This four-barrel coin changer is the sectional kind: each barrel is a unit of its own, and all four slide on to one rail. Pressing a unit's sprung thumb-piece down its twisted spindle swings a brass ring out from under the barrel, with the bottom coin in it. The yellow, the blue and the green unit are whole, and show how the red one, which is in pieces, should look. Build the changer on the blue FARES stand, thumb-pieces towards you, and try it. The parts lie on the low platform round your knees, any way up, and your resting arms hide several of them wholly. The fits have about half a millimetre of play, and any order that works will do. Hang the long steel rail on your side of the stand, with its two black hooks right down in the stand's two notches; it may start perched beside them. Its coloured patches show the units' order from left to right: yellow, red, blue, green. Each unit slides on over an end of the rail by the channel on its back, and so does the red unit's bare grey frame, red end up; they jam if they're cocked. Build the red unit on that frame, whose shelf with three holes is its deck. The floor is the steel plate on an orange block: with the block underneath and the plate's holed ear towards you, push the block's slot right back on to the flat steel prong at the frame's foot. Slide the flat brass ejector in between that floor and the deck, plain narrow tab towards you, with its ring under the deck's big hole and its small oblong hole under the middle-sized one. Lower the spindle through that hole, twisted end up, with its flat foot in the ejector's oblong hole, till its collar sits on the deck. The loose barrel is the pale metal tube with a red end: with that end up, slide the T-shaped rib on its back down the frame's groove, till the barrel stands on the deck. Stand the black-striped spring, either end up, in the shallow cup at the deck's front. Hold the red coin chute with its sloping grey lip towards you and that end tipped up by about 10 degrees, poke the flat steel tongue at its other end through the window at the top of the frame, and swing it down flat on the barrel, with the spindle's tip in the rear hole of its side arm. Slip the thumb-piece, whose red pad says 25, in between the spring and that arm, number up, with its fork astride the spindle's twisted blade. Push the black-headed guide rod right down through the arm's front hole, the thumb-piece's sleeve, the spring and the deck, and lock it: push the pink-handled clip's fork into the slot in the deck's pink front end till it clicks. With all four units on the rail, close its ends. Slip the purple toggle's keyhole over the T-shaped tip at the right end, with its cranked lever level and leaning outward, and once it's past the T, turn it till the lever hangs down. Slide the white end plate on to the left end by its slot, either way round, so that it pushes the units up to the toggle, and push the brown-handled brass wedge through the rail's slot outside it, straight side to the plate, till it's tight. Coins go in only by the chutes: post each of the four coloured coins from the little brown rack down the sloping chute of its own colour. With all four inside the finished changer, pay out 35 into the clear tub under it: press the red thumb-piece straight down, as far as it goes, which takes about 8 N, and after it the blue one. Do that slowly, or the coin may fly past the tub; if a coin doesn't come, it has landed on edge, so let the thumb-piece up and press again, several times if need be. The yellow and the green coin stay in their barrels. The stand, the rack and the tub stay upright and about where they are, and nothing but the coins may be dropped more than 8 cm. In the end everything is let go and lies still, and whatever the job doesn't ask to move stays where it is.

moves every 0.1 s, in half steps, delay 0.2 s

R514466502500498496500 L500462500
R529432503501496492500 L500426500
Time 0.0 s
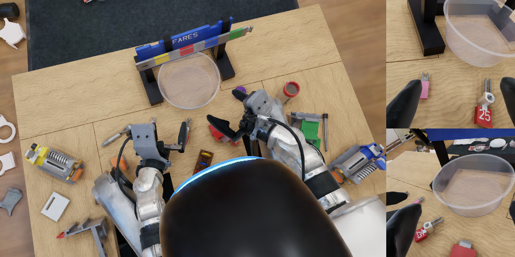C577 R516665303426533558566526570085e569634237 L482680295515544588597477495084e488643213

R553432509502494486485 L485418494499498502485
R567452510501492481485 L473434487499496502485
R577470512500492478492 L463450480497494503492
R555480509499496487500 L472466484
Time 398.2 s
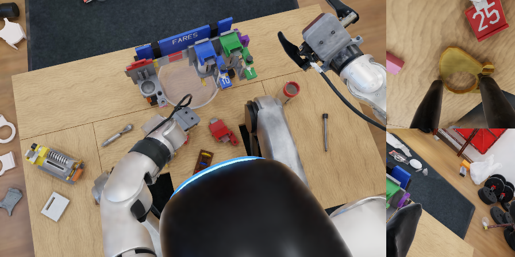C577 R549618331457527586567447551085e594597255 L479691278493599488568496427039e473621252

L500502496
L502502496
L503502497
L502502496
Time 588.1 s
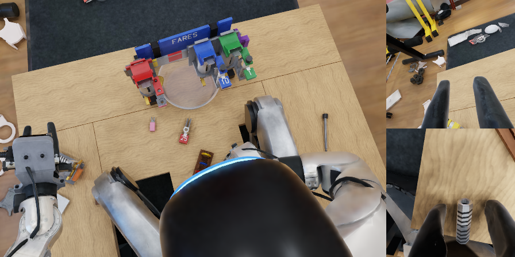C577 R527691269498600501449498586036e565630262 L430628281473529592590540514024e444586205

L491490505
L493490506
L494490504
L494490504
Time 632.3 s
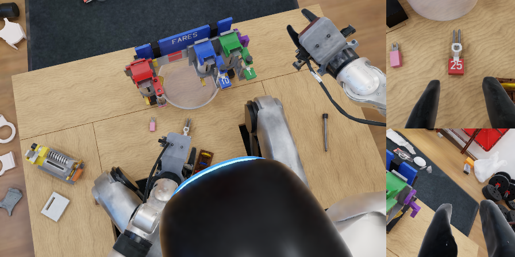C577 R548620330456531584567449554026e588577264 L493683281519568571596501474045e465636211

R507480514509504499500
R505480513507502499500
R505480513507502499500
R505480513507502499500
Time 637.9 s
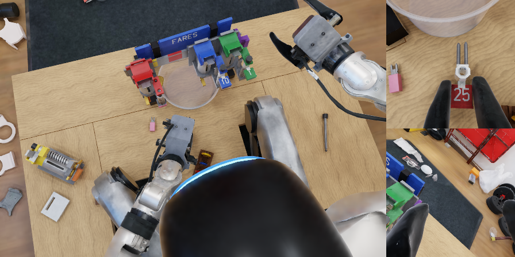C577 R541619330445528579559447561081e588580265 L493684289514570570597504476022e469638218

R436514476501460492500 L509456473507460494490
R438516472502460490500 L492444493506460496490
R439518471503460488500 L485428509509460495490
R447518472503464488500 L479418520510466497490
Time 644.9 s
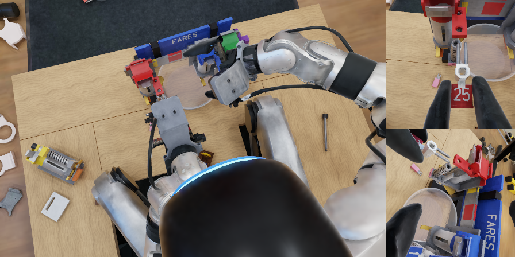C577 R502634309422562505455438565085e574597280 L487650292473560575594501534022e485642223

L496500498
L492500499
L494500500
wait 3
L498498506
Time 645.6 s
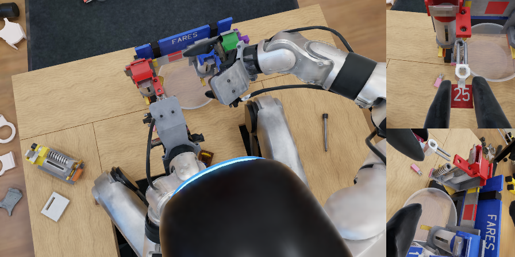C577 R502634309422562505455438565085e574597280 L486650292472560575594501534022e485642224

L495498513
L495500517
L493504517
L495502513
L495502513
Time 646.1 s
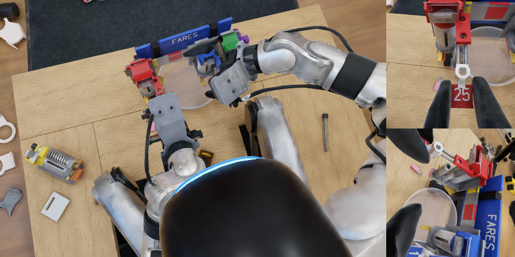C577 R502634309422562505455438565085e574597280 L485650294473560575594501533022e485641225

L494502515
L495502513
L495500507
L497500503
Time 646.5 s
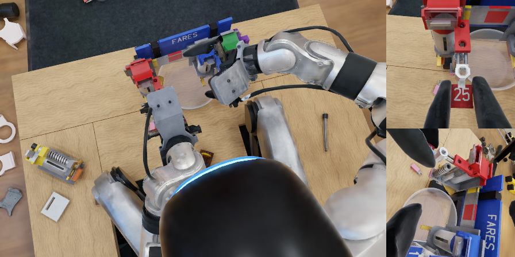C577 R502634309422562505455438565085e574597280 L485650296473560575594501533022e484641227

hold
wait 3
L498500504
L500500506499500502490
L500500506
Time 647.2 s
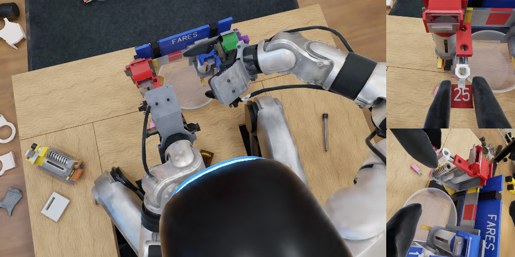C577 R502634309422562505455438565085e574597280 L484650297472560575594501534022e484640228

L500500506
L500500506498500499490
L499500508
L497500507
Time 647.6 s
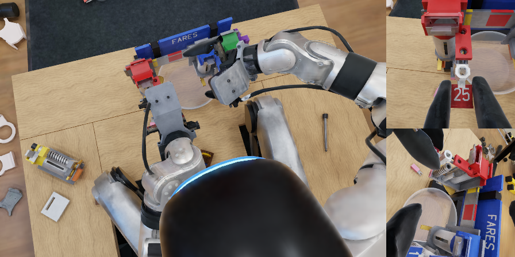C577 R502634309422562505455438565085e574597280 L484649298472561575594502534022e483640229

L497500507
L497500507
L495500507498498499490
L495500507
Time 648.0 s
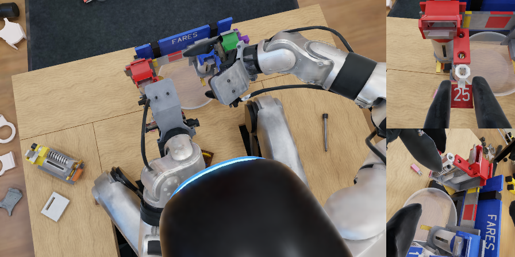C577 R502634309422562505455438565085e574597280 L484650299473562574594501533022e483640230

L497498503
hold
hold
hold
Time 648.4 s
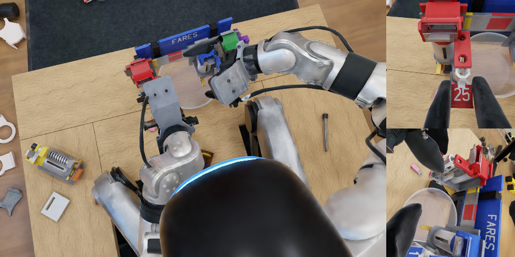C577 R502634309422562505455438565085e574597280 L483650300473562573594501534022e483639231

hold
L500498504
L497500507
L496500509
L496500509
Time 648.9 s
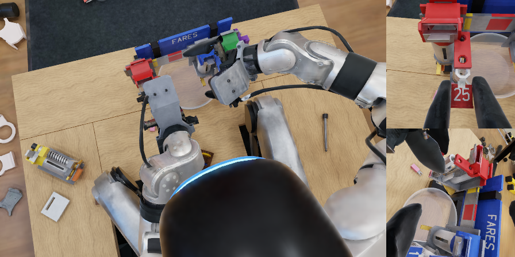C577 R502634309422562505455438565085e574597280 L483650300472562573594502534022e483639231

L494500508
L494500508
L495500507
L497500503
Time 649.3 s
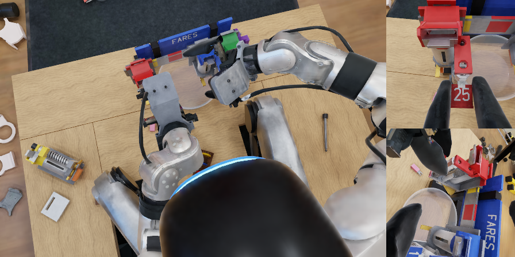C577 R502634309422562505455438565085e574597280 L483650302473562573594501534022e483639232

hold
hold
hold
hold
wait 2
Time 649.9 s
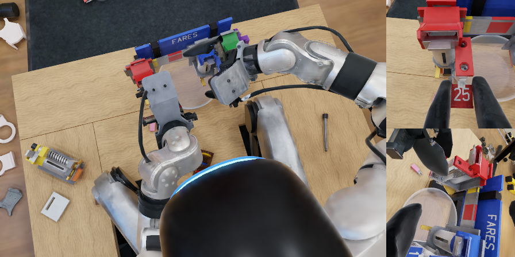C577 R502634309422562505455438565085e574597280 L483650302473562573594501534022e483639233

L498498504499494502490
L500500504497490501490
L500500504497492501490
hold
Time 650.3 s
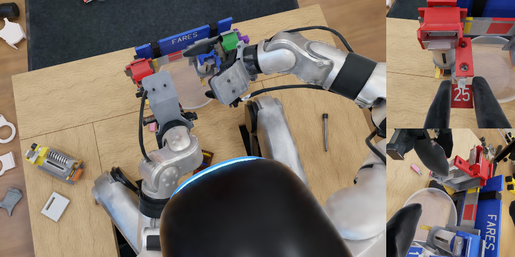C577 R502634309422562505455438565085e574597280 L483650302471563572593501536022e483639233

hold
hold
hold
L501500498500504500490
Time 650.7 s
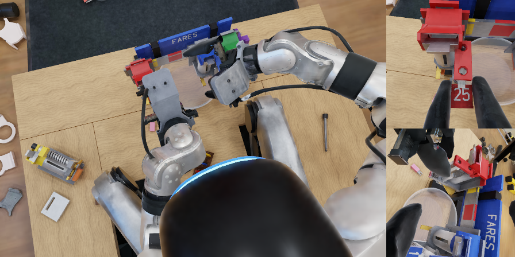C577 R502634309422562505455438565085e574597280 L483650303470563572593502538022e484638234

L500500496
hold
hold
hold
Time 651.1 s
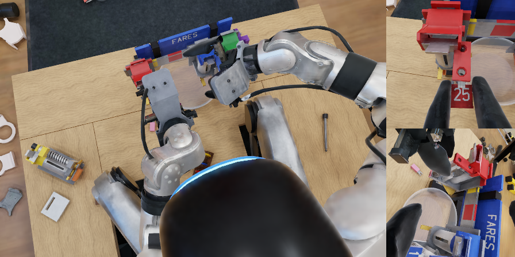C577 R502634309422562505455438565085e574597280 L482650302469562572593503537022e484638234

hold
hold
hold
hold
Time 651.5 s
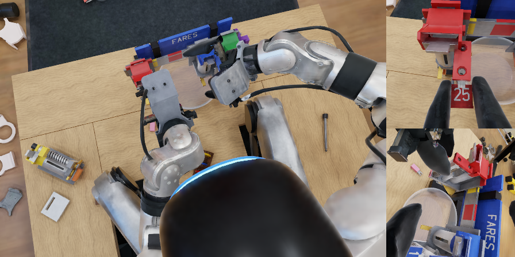C577 R502634309422562505455438565085e574597280 L482650302470562572593502537022e483638233

L501500498503508497490
L500502496506514492490
L501500498505512493490
L503498499502504496490
hold
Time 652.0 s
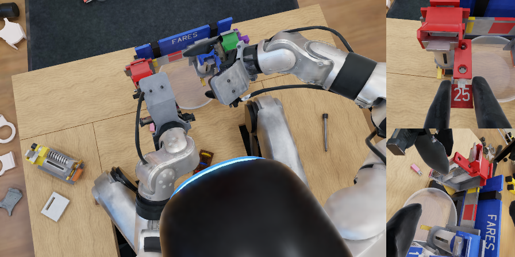C577 R502634309422562505455438565085e574597280 L482650302476562575595499532022e482639232

hold
hold
hold
L501500503501500498514
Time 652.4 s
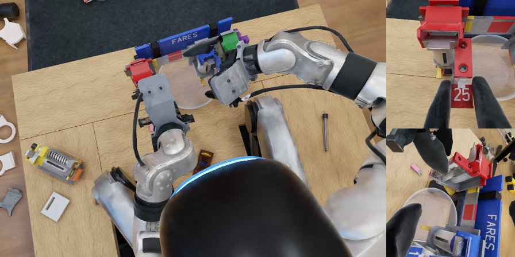C577 R502634309422562505455438565085e574597280 L482650301476562575595499531022e481639231

L499500502501500498510
L499500502501500498507
hold
hold
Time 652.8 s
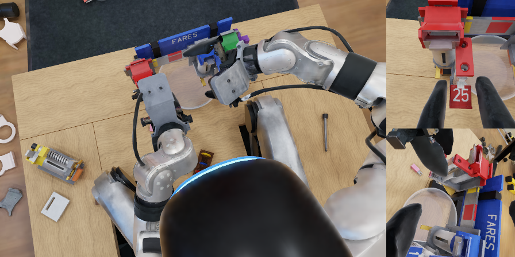C577 R502634309422562505455438565085e574597280 L482650302477562575595498531030e481639231

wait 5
R496490509494510510460 L502496494
R492480520487520521460 L502492490
R492472531482528527464 L506484481
R494470536482532529483 L510482471
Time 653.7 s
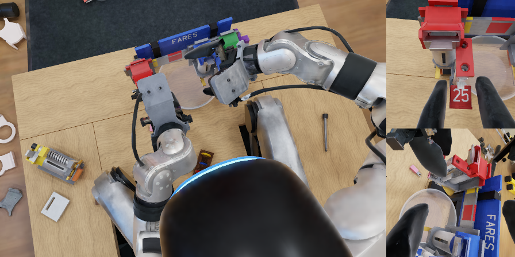C577 R501633310419558507461438568053e574598280 L482649301477562575595498531030e482639231

R499472539482534529494 L491472464504500506500
R504474538482534527500 L472462458509496510500
R507478535484530524500 L446466469512494513500
R511482532485526522500 L430478480514492512500
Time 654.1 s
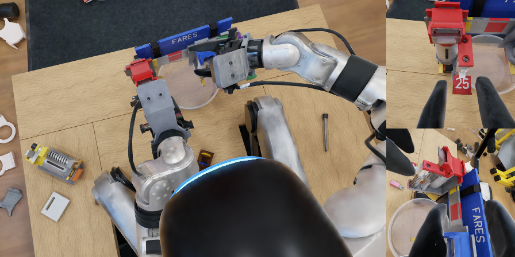C577 R501628317412544519489442581036e575599279 L480643295473558577594500533030e480640228

R511484531486524518500 L420488489514490512500
R513486531486524518500 L421492492514490508500
R514488529487524516500 L419496493513490505500
R516490530487522516500 L418500490511490505500
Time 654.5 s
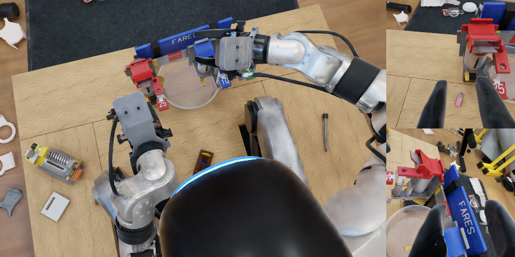C577 R502626321411537527504448585036e576600278 L468642293467551579593504537030e474639223

R518490529487522516500 L416496489510492506500
R522492531486524518500 L412494488511494509500
R523494529487524516500 L413492486511494509500
R524494531485524515500 L414482484512500513500
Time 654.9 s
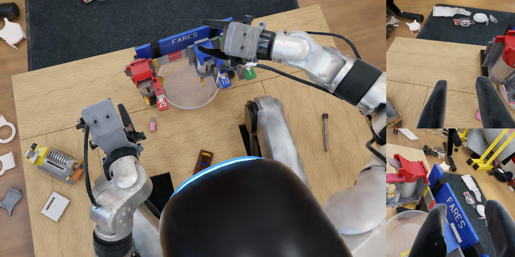C577 R505625326412531536521457588036e577601278 L455641292463545581592505539030e465636216

R527496530485526515500 L412472481511504520500
R527498528485524515500 L419470482511504522500
R535502531484526517500 L426462480511508526500
R539502536482530518500 L429456478509514532500
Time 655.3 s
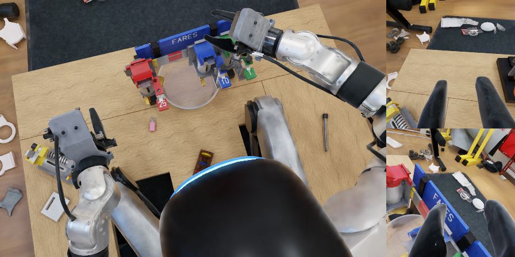C577 R509625331416527546537467587036e578603276 L442639289463537585593511536030e458631207

R548506537479534520500 L437452474505520536500
R550508536477536519500 L449450477500522537500
R557514534477536519500 L461454480496522535500
R559518531475536518500 L467458480495522534500
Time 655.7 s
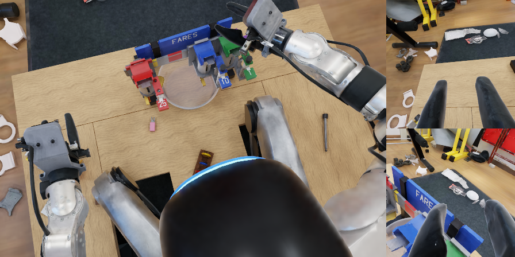C577 R518627337424525560558485580036e579604274 L433632285471529591594528521030e453623200

R562524528476536516500 L474470485496512524500
R564526524476534516500 L478478491501502513500
R569536517476534512500 L483486495501496507500
R570544514473534508500 L483490495501496507500
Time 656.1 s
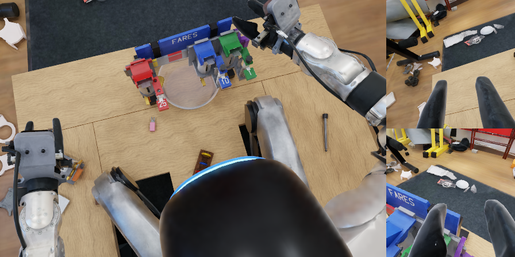C577 R527631341434527570573500568036e581605273 L431629284476528593592538512030e450618197

R549532507481522503500 L483490495500496506500
R550532503481522503500 L483492495500496504500
R558542500478524502500 L483492495500494504500
R552536500480522501500 L483492495500494504500
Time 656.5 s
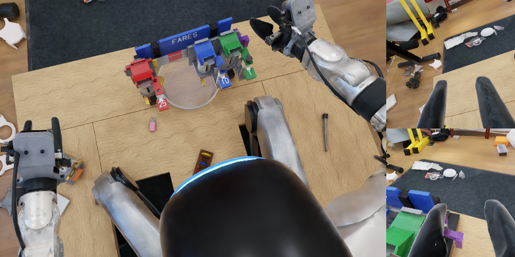C577 R536637342445534576583512555036e583606270 L431628284476528593591539511030e450618197

R552538495480520496500 L483492495500494504500
R557548489479520494500 L485492494
R557550487478518491500 L485492494
R557550482478518491500 L484492496
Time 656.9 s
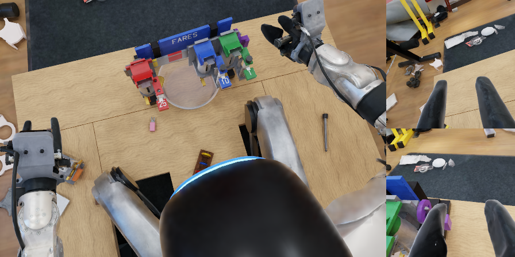C577 R545645341455545578589518541036e584606269 L431629284476528593591539512030e450618197

R561554477476518490500 L486492497
R560554475476516490500 L487492495
R560552470475514488500 L485492494
R560556464474514485500 L487492495
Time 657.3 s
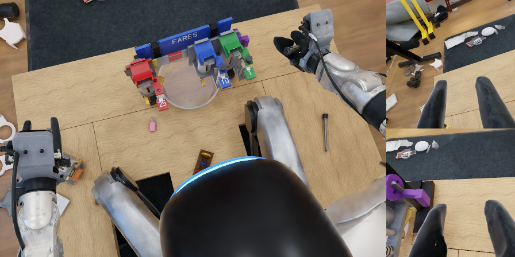C577 R554654338465556575594519529036e586606267 L430628284475528593591539512030e450618197

R559558461474514485500 L487492495
R559556457474514485500 L487492495
R563554452472514484500 L487492495
R561552451471512486500 L485492494
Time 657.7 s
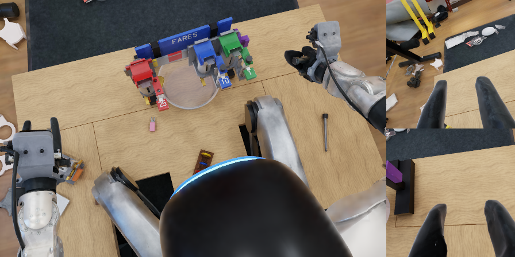C577 R564663331476570567597516518036e587606266 L430628284475528593591539512030e450618197

R560550449471512486500 L489494495
R562548443472512484500 L492496499
R563546441472512484500 L494496500
R562542439472512484500e509506482 L494496500
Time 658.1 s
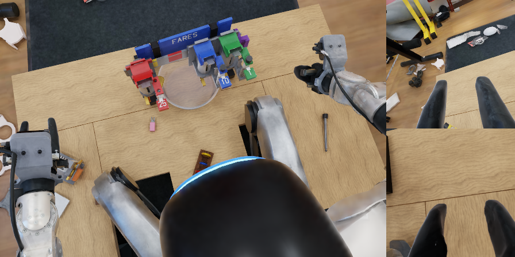C577 R572671323485581557599512509036e588606264 L430628283474528593591540513030e450618196

R561540436471512486500e510508480 L494496498
R558534442474512485500 L494496498
R543520464483506489500 L494496500
R537518461485506489500 L494496500
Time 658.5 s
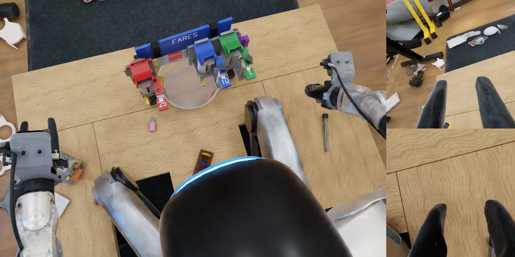C577 R580677314494589544600507500036e589606262 L429628283474528593591540513030e450618197

R534518458484506491500 L494498498
R534516460484506491500 L494498498
R531512467486504492500 L494496500
R530510469488504493500 L494496500
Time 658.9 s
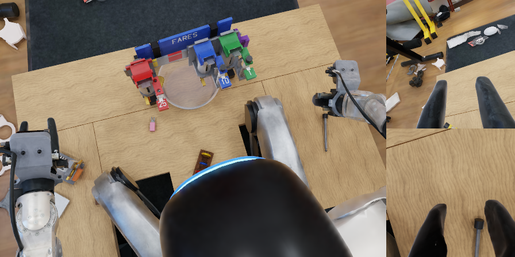C577 R583679310497592539600504498036e590606261 L429628283474528593591540513030e450618196

R529510471489504491500e503508486 L494498498
R527510472490504492500e503510486 L494498498
R526508478492502493500 L494496500
R527506481492502493500 L494496500
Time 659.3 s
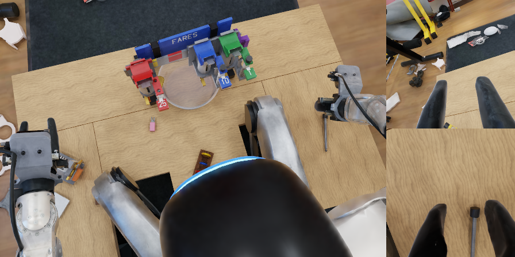C577 R585681306499594534600503494036e590607260 L429628283474528593591540513030e450618196

R524508478492502493500 L494498500
R519506480494500493500 L494498500
R515506485493500495500 L494498500
R513504488495500496500 L494496498
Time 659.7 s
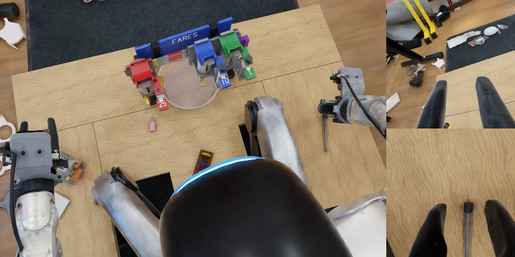C577 R587681305501595532600501493036e590607259 L429628283474528593591540513030e450618196

R513504488495500496500 L494496500
R515504485495500496500 L494496500
R514504486495500496500 L496498498
R514504486495498496500 L496498498
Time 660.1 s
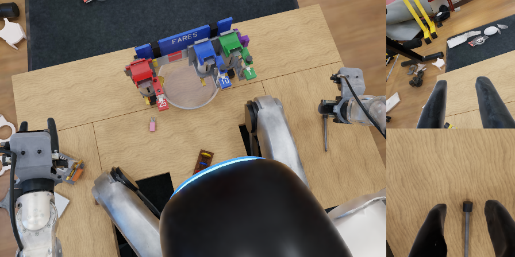C577 R587681305501595532600501493036e590607259 L429628283474528592591540513030e450618196

R514504486496498494500 L496498498
R513504488496500494500 L496498498
R516504487496500494500 L496498498
R514504486 L496498498
R513504488 L496498498
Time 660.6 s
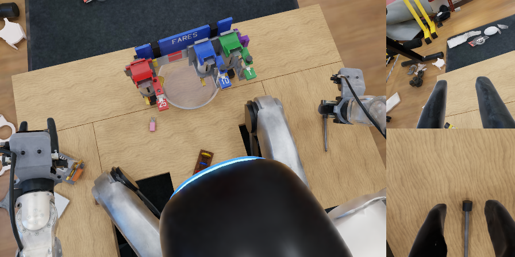C577 R587681305501595531600501493036e590607259 L429628283474528593591540514030e450618196

R513504488 L496498498
R514504486
R513504488
R513504488
R514504486
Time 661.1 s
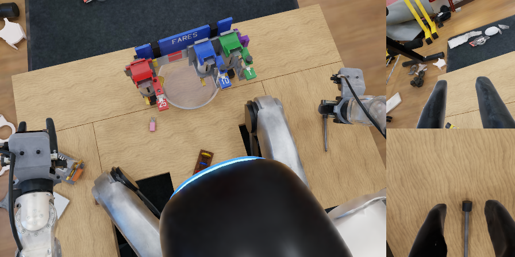C577 R587681305501595531600501493036e590607259 L429628283473527592590541514030e450617196

R514504486
R514504486
R514504486496500494500
R514504486
R514504486
R513504488
R513504488
R513504488
R512504487
R512502487
R511502489
R510502491
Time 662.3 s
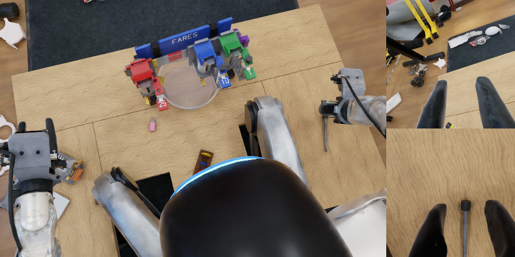C577 R588681304502595531600500493036e590607259 L429628283473527592590541514030e450617196

R510502491
R510502491
R510502491
R510502491
R510502491
R507502494
R503500497
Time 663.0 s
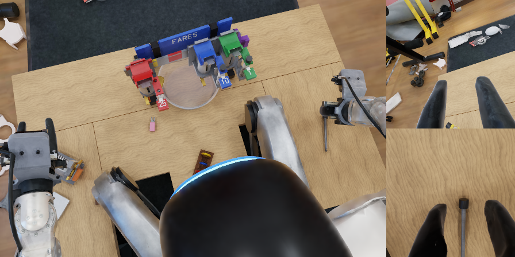C577 R588682303503595530600499493036e590607259 L429628283473527592590541514030e450617196

hold
hold
R502516501
R503528503497498501500
R507534505
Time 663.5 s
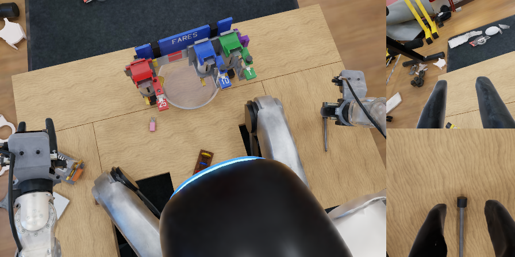C577 R588683304502595530600500493036e589608260 L429628283473527592590541514030e450617196

R512522498
R508520497497500497500
R504518502
R503520503
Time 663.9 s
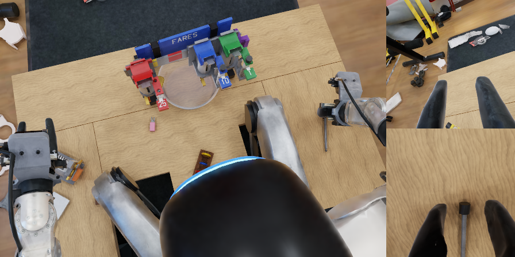C577 R588687304502596529600500494036e587611261 L429628283473527592590541514030e450617196

R506516500496500498500
R506516500
R504518500
R503518497
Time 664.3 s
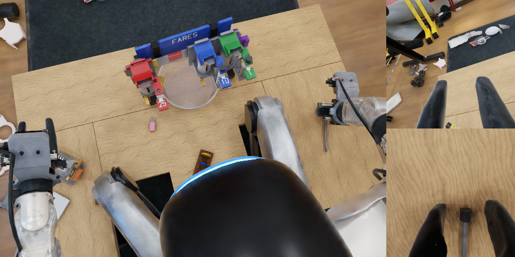C577 R588689306502596528600500494036e585613263 L429628283473527592590541514030e450617196

R504512500
R504506500
R501504498
hold
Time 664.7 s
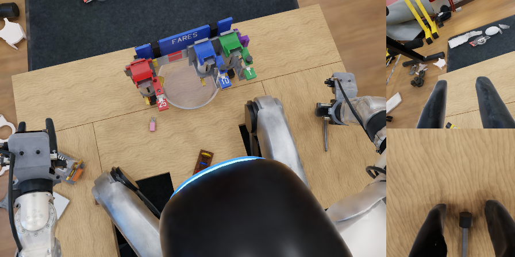C577 R589691306503596528600499494036e583614264 L429628283473527592590541514030e450617196

hold
hold
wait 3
R500500500500500500464
R500500500500500500464
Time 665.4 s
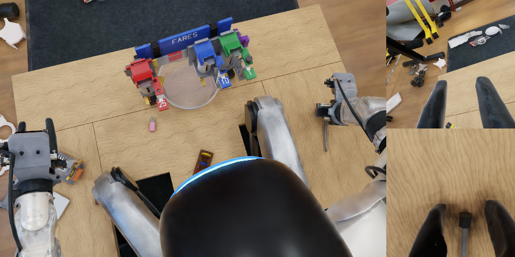C577 R589691305503596527600499494036e583614264 L429628283473527592590541514030e450617196

R500500500500500500479
R500500500500500500489
R500500500500500500489
R500500500500500500489
